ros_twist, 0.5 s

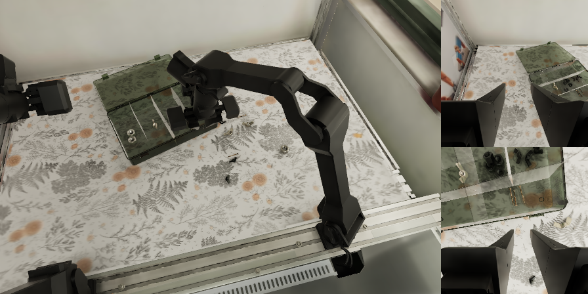R 356 -46 81, 16 11 -98, 11 -99 -9, 22. L 352 300 282, 74 -1 -67, -2 -100 -1, 35. Camera -119 7 716, 52 -12 -84, -23 -97 0

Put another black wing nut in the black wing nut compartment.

right_twist: {linear: {x: -0.233, y: -0.066, z: -0.062}, angular: {x: -0.15, y: 0.30, z: -0.44}}
right_gripper: {position: 0.022}
left_twist: {linear: {x: 0.000, y: 0.000, z: 0.000}, angular: {x: 0.00, y: 0.00, z: 0.00}}
left_gripper: {position: 0.035}
